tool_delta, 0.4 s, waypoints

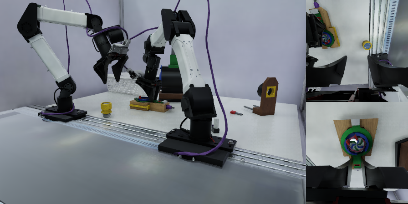R -3 229 1030, -21 97 13, 50 -1 87, 28. L -178 127 950, 41 86 -29, -58 0 -81, 72. Camera 284, 0 23 97, 100 0 0

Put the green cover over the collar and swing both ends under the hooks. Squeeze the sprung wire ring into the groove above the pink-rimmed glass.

R498499500500500501515 L500500500500500500501
